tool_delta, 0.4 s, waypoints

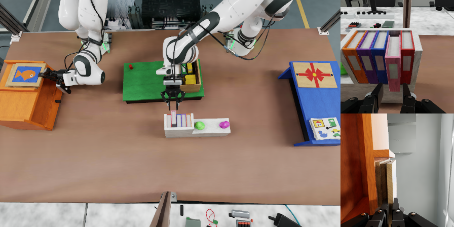R -735 832 510, -100 0 4, 0 -100 2, 9. L 4 881 329, 2 55 -84, -100 0 -3, 35. Camera 1049, -1 95 32, 100 1 0

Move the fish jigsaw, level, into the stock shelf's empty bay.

R507541499500500498491 L499501500500500500465
